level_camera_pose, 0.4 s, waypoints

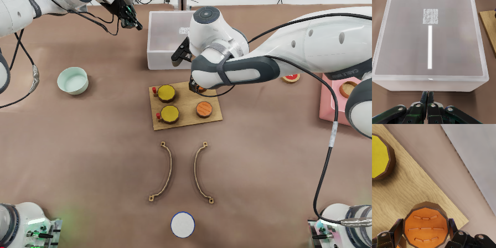R 55 808 497, 0 100 1, 51 -1 86, 66. L -197 738 723, 49 87 1, 2 0 -100, 0. Camera 867, 0 93 37, 100 0 0
R514702374500600501551499586066 L451684431549587501502500400000

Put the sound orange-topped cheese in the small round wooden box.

R511698373487599493560514579066 L452677427559581498503496400053
